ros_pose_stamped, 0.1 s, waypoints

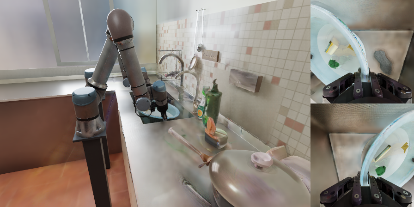R 478 -155 146, 24 31 -92, 7 94 33, 24. L 476 169 142, 23 -31 -92, -6 94 -33, 24. Camera 130 -1134 701, 25 89 -38, 96 -28 0
right_pose: {position: {x: 0.4778, y: -0.1551, z: 0.1465}, orientation: {x: 0.055, y: 0.979, z: 0.164, w: 0.112}}
right_gripper: {position: 0.0243}
left_pose: {position: {x: 0.4762, y: 0.1692, z: 0.1423}, orientation: {x: -0.051, y: 0.979, z: -0.164, w: 0.110}}
left_gripper: {position: 0.0240}

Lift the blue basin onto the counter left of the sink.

right_pose: {position: {x: 0.4747, y: -0.1548, z: 0.1730}, orientation: {x: 0.055, y: 0.979, z: 0.164, w: 0.109}}
right_gripper: {position: 0.0000}
left_pose: {position: {x: 0.4735, y: 0.1693, z: 0.1688}, orientation: {x: -0.052, y: 0.979, z: -0.164, w: 0.107}}
left_gripper: {position: 0.0000}
